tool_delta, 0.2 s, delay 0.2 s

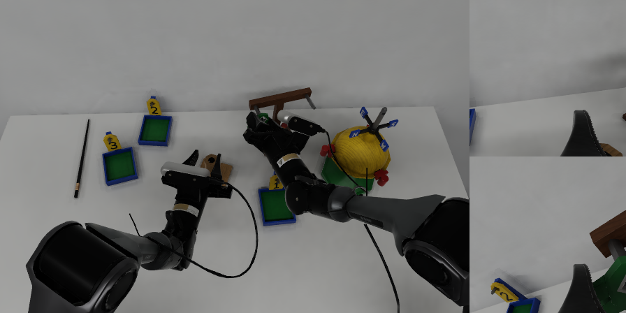R 56 623 469, -35 19 92, 78 61 17, 43. L -60 651 389, 23 13 96, 97 0 -24, 44. Camera 782, 0 86 52, 100 0 0

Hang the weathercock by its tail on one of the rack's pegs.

R497500502500498500495 L500500500500500500501
